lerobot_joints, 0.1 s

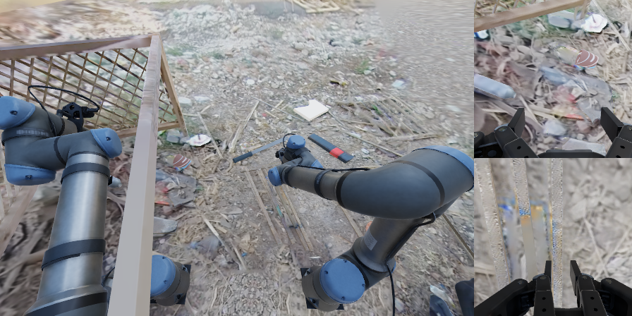R joints -64 -103 -121 -46 90 10, 488 -216 43, 0 0 -100, 25 -97 0, 24. L joints 109 -114 107 -111 -99 16, 372 532 416, 49 0 -87, 1 -100 1, 87. Camera -102 22 920, 65 3 -76, 3 -100 -1
{"right_j1.pos": -64.4, "right_j2.pos": -103.1, "right_j3.pos": -120.7, "right_j4.pos": -46.1, "right_j5.pos": 90.4, "right_j6.pos": 10.5, "right_grip.pos": 27, "left_j1.pos": 109.5, "left_j2.pos": -113.8, "left_j3.pos": 106.9, "left_j4.pos": -110.9, "left_j5.pos": -99.2, "left_j6.pos": 15.5, "left_grip.pos": 100}

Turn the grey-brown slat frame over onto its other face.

{"right_j1.pos": -63.9, "right_j2.pos": -102.9, "right_j3.pos": -120.9, "right_j4.pos": -46.0, "right_j5.pos": 90.4, "right_j6.pos": 10.5, "right_grip.pos": 27, "left_j1.pos": 109.5, "left_j2.pos": -113.8, "left_j3.pos": 106.9, "left_j4.pos": -110.9, "left_j5.pos": -99.2, "left_j6.pos": 15.5, "left_grip.pos": 100}
